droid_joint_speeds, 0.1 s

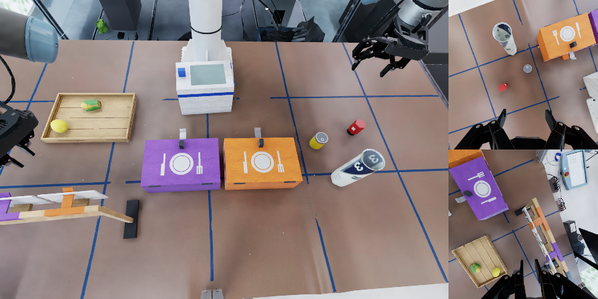R joints 70 -51 101 -120 121 -38, 641 -416 355, 7 -15 -99, 91 -39 13, 28. L joints -65 -84 -137 -73 -130 -14, 368 515 316, 0 0 -100, -36 -93 0, 87. Camera 850 -8 793, -43 7 -90, 7 100 5

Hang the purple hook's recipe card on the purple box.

[0.12, -0.03, -0.26, 0.18, 0.15, -0.47, 0.68, 0.00, 0.00, 0.00, 0.00, 0.00, 0.00, 0.00]
